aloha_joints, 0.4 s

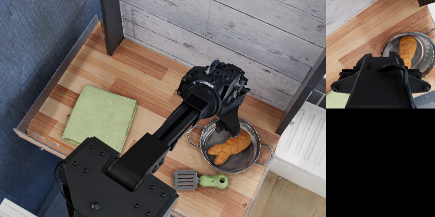R joints -5 23 10 -1 52 25, 358 -33 43, 2 0 -100, -49 -87 0, 27. Camera 74 -89 769, 33 18 -93, 48 -87 0
[-0.090, 0.408, 0.180, -0.016, 0.911, 0.434, 0.55]

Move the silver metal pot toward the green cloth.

[-0.086, 0.448, 0.199, -0.015, 0.871, 0.419, 0.00]
